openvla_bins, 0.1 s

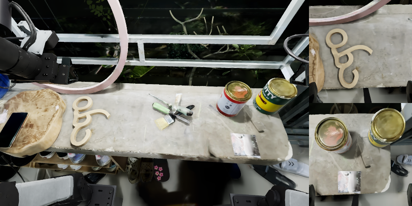R 410 -59 393, 8 11 99, 100 5 -8, 98. L -275 -72 440, 8 12 99, 100 4 -8, 98. Camera 629, -4 -56 -83

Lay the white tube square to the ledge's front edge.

120 126 134 125 129 131 152 128 128 128 128 128 128 255
